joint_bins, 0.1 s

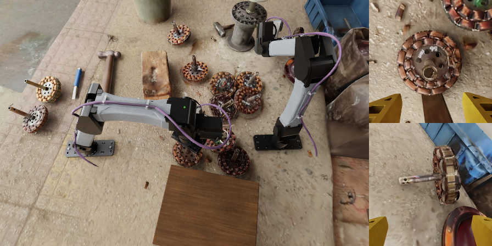R joints 8 109 63 6 53 0, 463 -470 115, 56 -73 -39, -52 -68 52, 75. L joints -98 120 116 -82 -7 -61, -35 -16 149, 11 -9 -99, -59 -81 1, 52. Camera -283 12 844, 42 -2 -91, -4 -100 0

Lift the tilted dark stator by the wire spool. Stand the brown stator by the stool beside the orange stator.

122 129 133 123 121 124 203 128 127 123 133 128 128 147
